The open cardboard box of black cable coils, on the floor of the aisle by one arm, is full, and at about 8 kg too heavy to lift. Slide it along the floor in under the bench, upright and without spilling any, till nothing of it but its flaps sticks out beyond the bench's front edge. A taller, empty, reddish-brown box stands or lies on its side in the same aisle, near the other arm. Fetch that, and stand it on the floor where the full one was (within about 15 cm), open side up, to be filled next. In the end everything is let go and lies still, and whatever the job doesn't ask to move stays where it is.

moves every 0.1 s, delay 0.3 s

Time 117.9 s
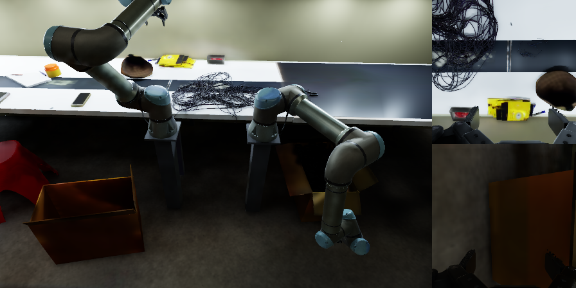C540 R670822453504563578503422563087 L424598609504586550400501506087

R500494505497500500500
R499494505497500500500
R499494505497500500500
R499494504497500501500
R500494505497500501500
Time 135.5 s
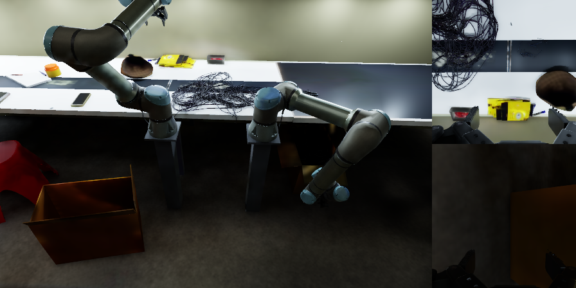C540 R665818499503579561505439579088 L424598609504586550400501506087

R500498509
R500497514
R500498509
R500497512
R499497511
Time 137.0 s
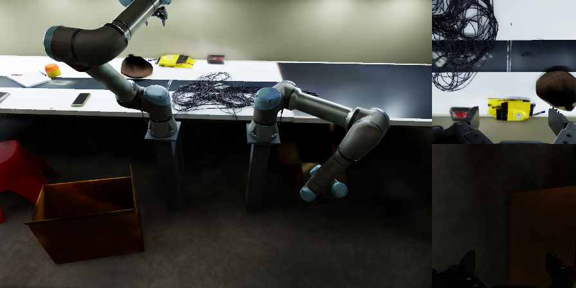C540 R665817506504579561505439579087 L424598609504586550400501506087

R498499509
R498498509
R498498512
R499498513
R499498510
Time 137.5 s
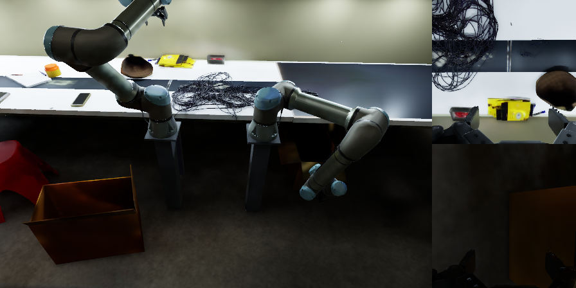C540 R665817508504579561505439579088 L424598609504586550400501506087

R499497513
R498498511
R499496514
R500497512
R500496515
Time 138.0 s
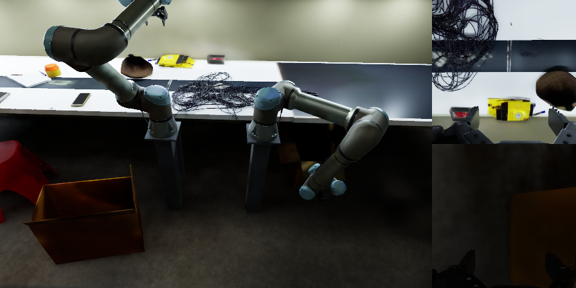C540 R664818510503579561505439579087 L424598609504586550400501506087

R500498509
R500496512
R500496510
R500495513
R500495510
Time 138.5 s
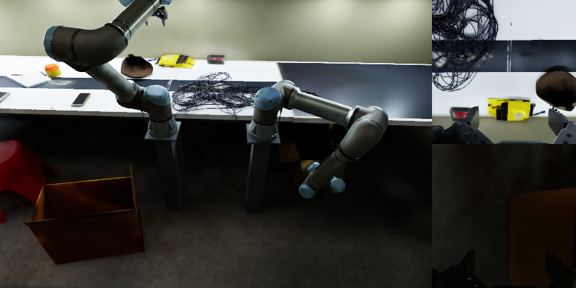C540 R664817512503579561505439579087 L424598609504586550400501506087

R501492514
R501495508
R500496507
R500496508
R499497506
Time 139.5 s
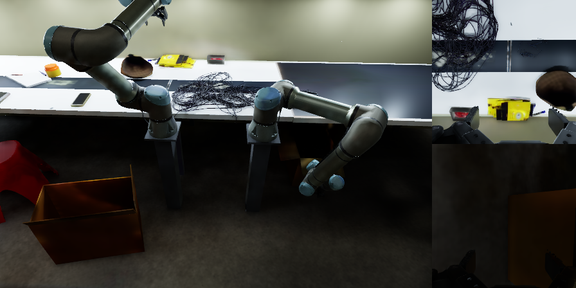C540 R664816516503579561505439579087 L424598609504586550400501506087

R500500499
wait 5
R500496493
R500491486
R499480470
R499472458
R499465448
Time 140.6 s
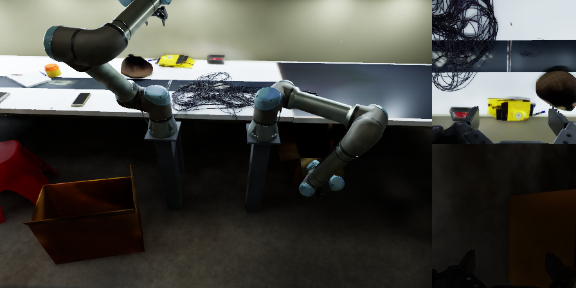C540 R664815515503579562505438579088 L424598609504586550400501506087

R499464447
R499464446
R499464446
R499464446
R498464446
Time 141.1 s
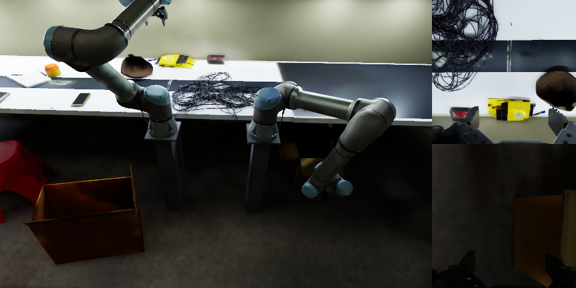C540 R663802495503579562505438579088 L424598609504586550400501506087

R497460451
R497456455
R495448465
R494444471
R493441475
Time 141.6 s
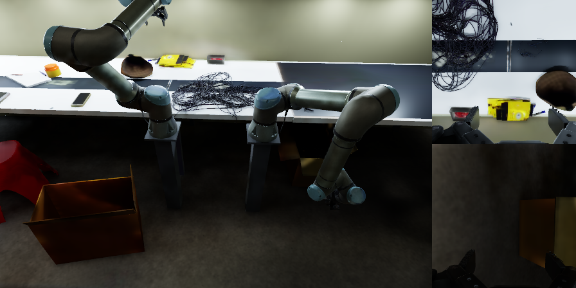C540 R661785472503579562505438578088 L424598609504586550400501506087

R493441475
R492441475
R492440476
R492440476
R492440476
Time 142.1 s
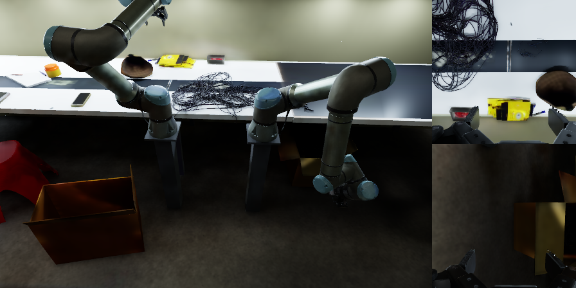C540 R658760459503579562505438578088 L424598609504586550400501506087

R492441476
R493440475
R493440475
R492440475
R492441475
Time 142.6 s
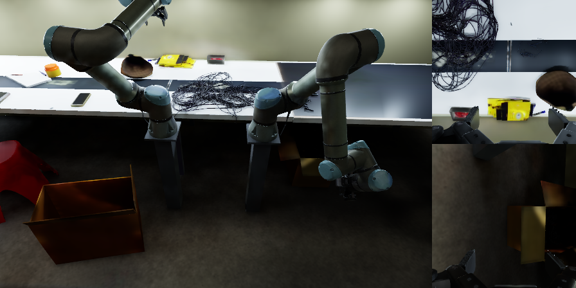C540 R654733448503579562505438578088 L424598609504586550400501506087

R492441475
R493442476
R493443477
R495457483
R496470487
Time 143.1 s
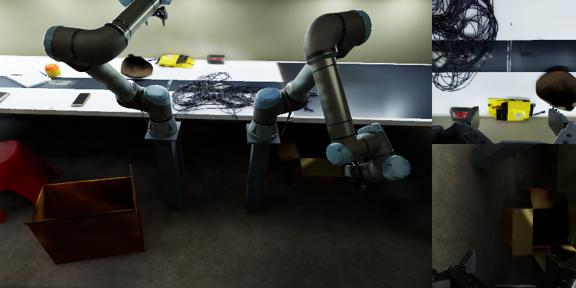C540 R650706437503579562505438578088 L424598609504586550400501506087

R498487494
R499494497
hold
hold
L496503503500499500500
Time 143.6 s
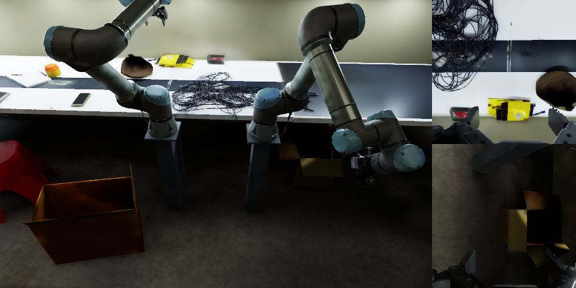C540 R648690431503579562505438578088 L424598609504586550400501506087

L482512510500494502500
L462526519500488504500
L438541525499482506500
L416554523499477507500
L395565512498473508500
L380573494497470509500
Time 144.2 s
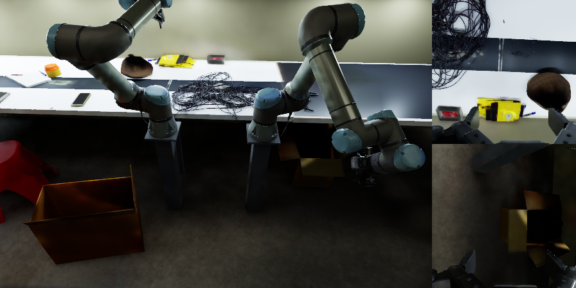C540 R648690431503579562505438579088 L415604614496586550400498496087

L371579471496468509500
L371581446495467509500
L419552457497479506500
L426550443496480505500
L427554426495478506500
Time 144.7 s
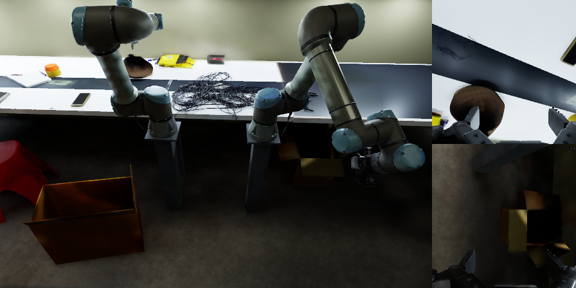C540 R648690431503579562505438579088 L365635613464585538413484453087

L436548432495480504500
L451541430495482504500
L458539423496482504500
L454548402494478504500
L472535423496484503500
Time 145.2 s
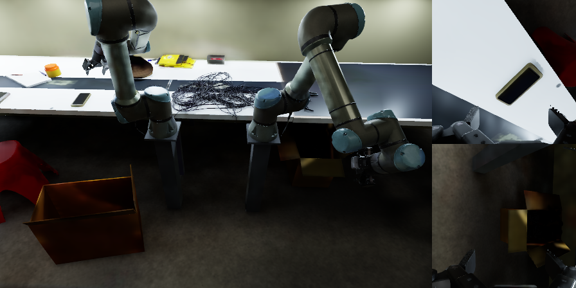C540 R648690431503579562505438579088 L330658586447583517435473429087

L485521451497490501500
L494509478499496501500
L499502495
hold
hold
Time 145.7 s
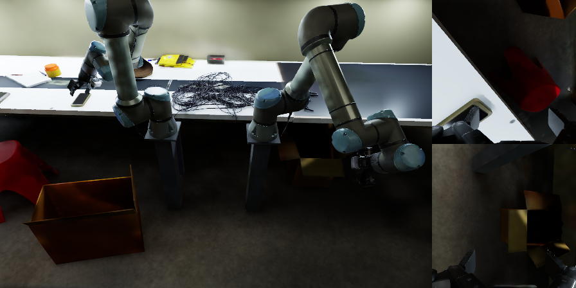C540 R648690431503579562505438579088 L316673554441581498455466417087

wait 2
L499504497500499499500
L496513490500497498500
L492527479501494497500
L490540468502491495500
L491554456504489494500
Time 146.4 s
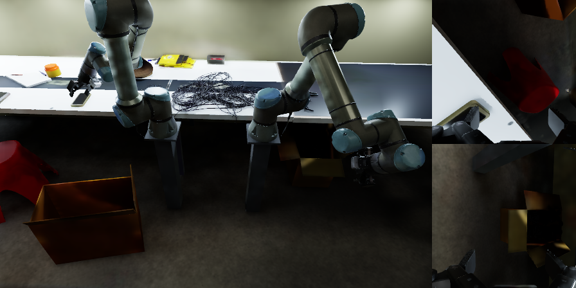C540 R648690431503579562505438579088 L315674553442581498456466417087

L493563445505487493500
L499571435505485492500
L507575428506484491500
L518577424507483491500
L528576422508482492500
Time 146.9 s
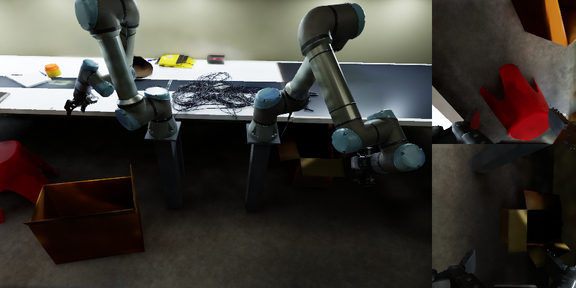C540 R648690431503579562505438579088 L311696535449586493467474409087

L538572425509482493500
L546566430509483494500
L551559439509484495500
L553550449508485496500
L551542459508486496500
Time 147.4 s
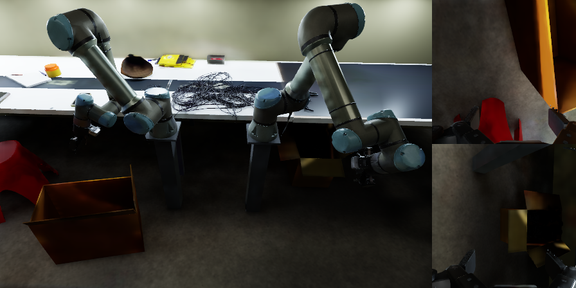C540 R648690431503579562505438579088 L321730501463593492491488401087

L545532469507489497500
L534523479505492498500
L522513488503495499500
L510506495
L503501499
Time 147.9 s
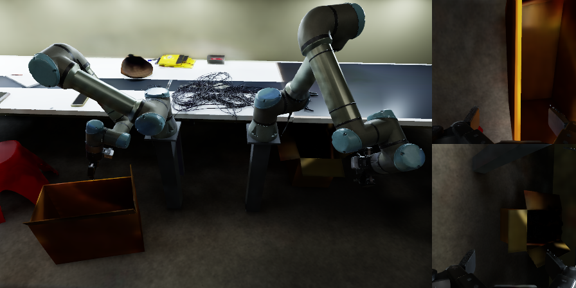C540 R648690431503579562505438579088 L343750480470595496513500401087

hold
hold
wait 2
L498506500500500500460
L496512501500500500460
L495516501500500500460
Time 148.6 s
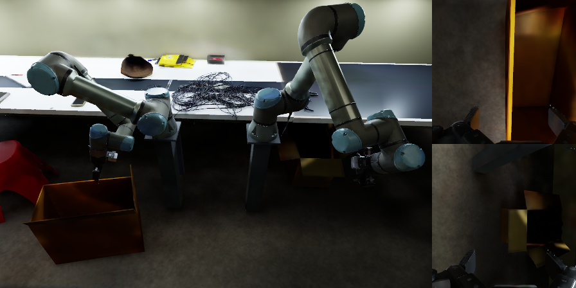C540 R648690431503579562505438579088 L347752478471596497516502401087

L496515501500500500475
L497513500500500500492
L497512500
L497510500
L497509500
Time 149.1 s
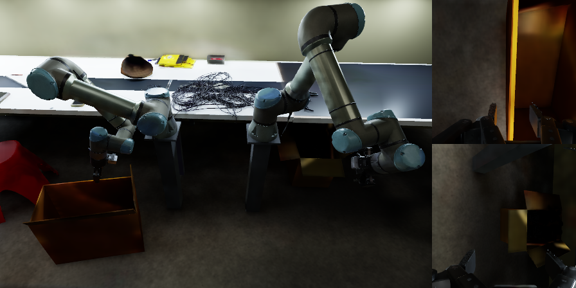C540 R648690431503579562505438579088 L345757478471596497516502401044

L498509500
L498508500
L498508500
L497507500
L498507500
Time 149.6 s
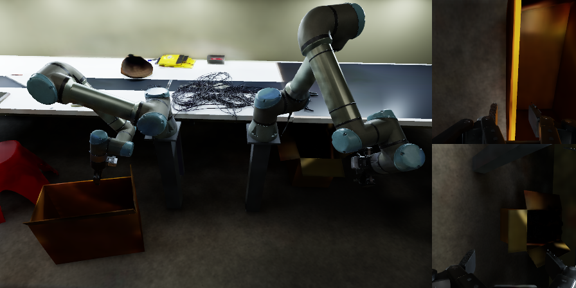C540 R648690431503579562505438579088 L344762478471596497516502401043

L498506500
L499505500
L498504500
L499504500
L499504500
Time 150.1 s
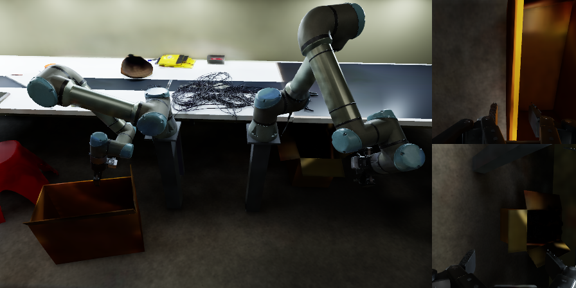C540 R648690431503579562505438579088 L343765478471596497516502401043

L500504500
L499503500
L499503500
L499503500
L499504500
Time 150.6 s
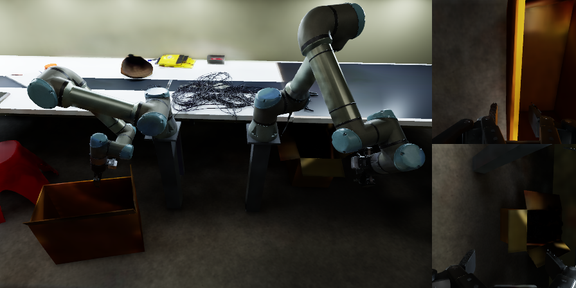C540 R648690431503579562505438579088 L343766478471596497516502401043

L499504500
L499503500
L499503500
L499503500
L499504500
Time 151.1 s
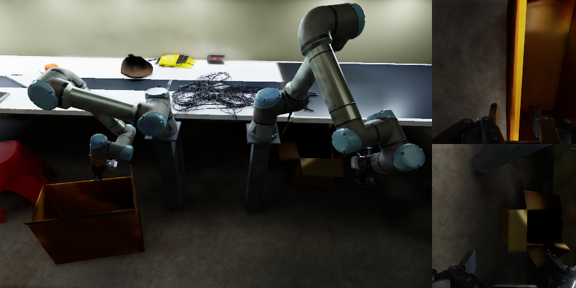C540 R648690431503579562505438579088 L343767478471596497516502401043

L499503500
L499502500
hold
hold
hold
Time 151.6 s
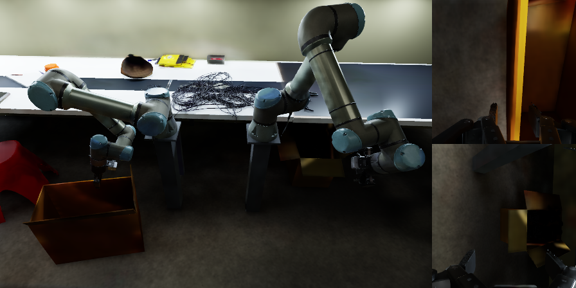C540 R648690431503579562505438579088 L342769478471596497516502401043

L500500499500500500460
L500500499500500500460
L500500500500500500460
L500500500500500500476
L500500500500500500492
L500500500500500500493
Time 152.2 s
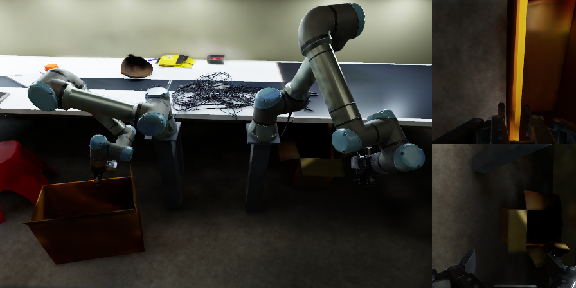C540 R648690431503579562505438579088 L342769478471596497516502401016

L500500500500500500493
L500500500500500500493
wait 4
L500494499
L500488499
L499476490
L499469482
L498466468
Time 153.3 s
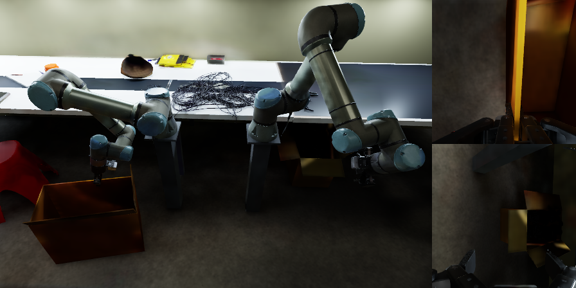C540 R648690431503579562505438579088 L342768478471596497516502401007

L498468462
L498471457
L497471459
L498479469
L498484478
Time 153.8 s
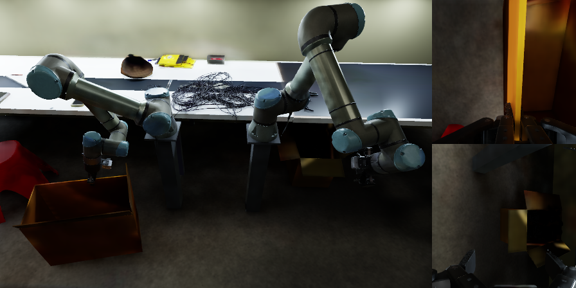C540 R648690431503579562505438579088 L342755467472596497516502401007

L499493491
L498496495
hold
hold
hold
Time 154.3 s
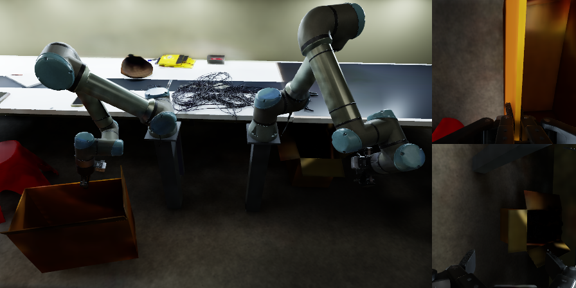C540 R648690431503579562505438579088 L341748456471596497516502401007

hold
L501500495500498500493
L506501482500492500493
L515503461500482499493
L527505441501472498493
L540508424501464498493
L555508413501458498493
L571507405501452498493
L590507404502447497493
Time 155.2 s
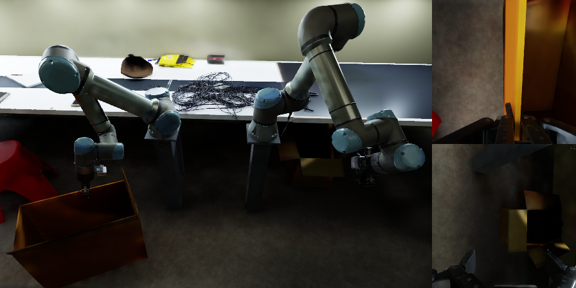C540 R648690431503579562505438579088 L345749444473596493534502406007

L606506406501444498493
L621504413500443498493
L634502425499442498493
L643502441500443498493
L645501457499445498493
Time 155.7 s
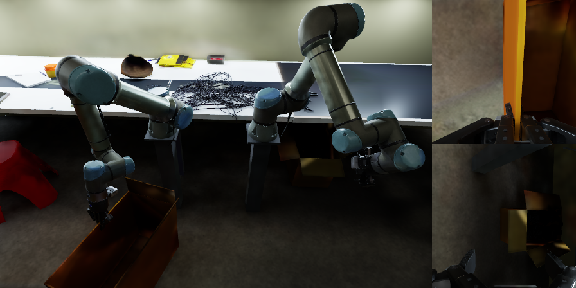C540 R648690431503579562505438579088 L384752397491597478594501465007

L641499472499449498493
L633498487498453498493
L618498499499459499493
L599497505498466499493
L574498508499475499493
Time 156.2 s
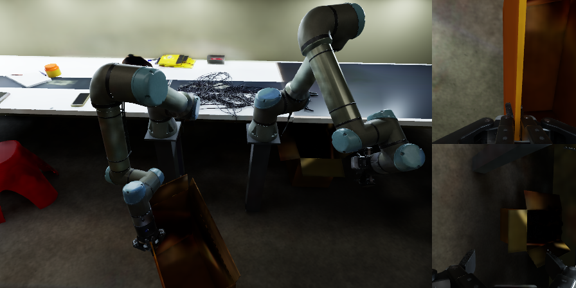C540 R648690431503579562505438579088 L448752373514597478587498549007

L545499507499485499493
L519501504500493499493
L505501502
hold
hold
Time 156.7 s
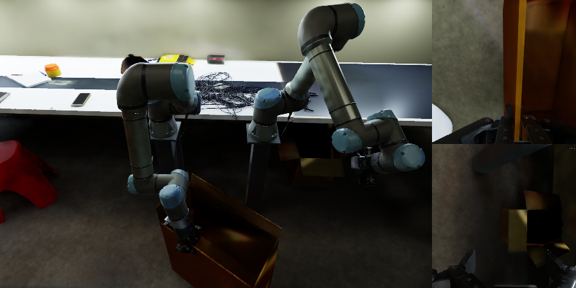C540 R648690431503579562505438579088 L484750374523596484558499581007

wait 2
R494504490498500501500
R478516465494502502500
R452533429489504505500
R420548398485507508500
R388557380482509512500
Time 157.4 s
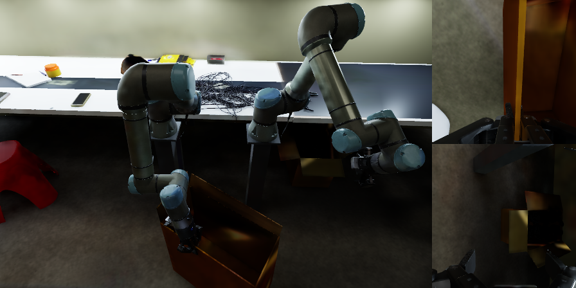C540 R647691429503580560505440580088 L484751374524596485557499582007

R418539420487507509500
R399540422487508511500
R368544420486510515500
R382539431489509514500
R376535448490509516500
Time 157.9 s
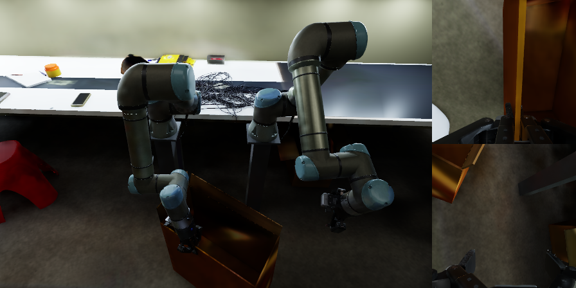C540 R610710389496591541521460589088 L484751374524596485557499582007

R358534458490511518500
R374530466491510515500
R386523484494510514500
R388520494495510515500
R370522500495512517500
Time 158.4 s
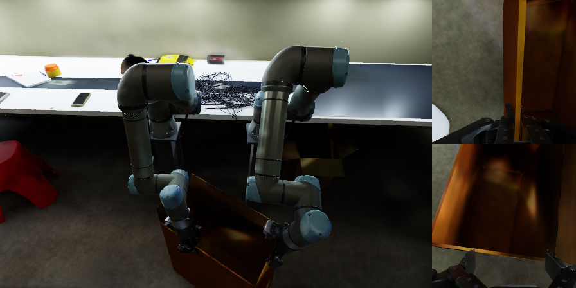C540 R548728362477594526543485589088 L484751374524596485557499582007

R420514505498508511500
R465507504499504504500
R492503501
hold
hold
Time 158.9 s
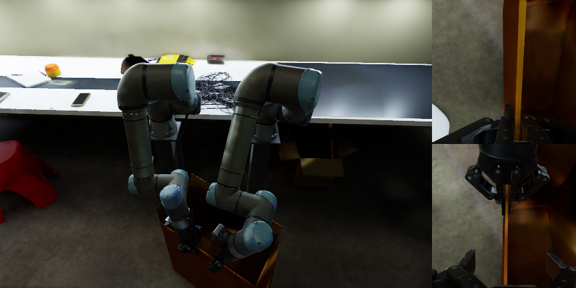C540 R504735361462589525556501583088 L484751374524596485557499582007

hold
R497505501500500500460
R495510503500500500460
R494515504500500500460
R494515505500500500475
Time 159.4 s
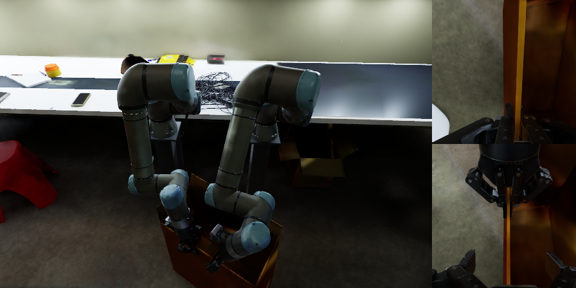C540 R503736361462589525557501582087 L484751374524596485557499582007

R495514504500500499492
R495512504
R497510503
R497509503
R497509503
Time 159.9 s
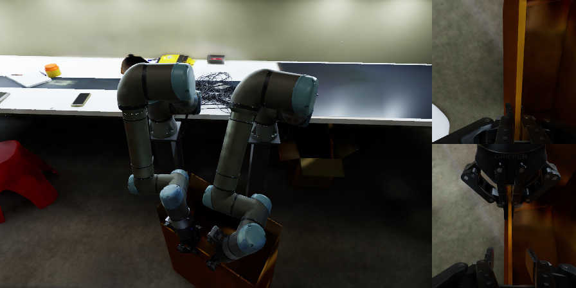C540 R500741363462589524557502582044 L484751374524596485557499582007

R497509503
R497508503
R497507502
R497507502
R498507502
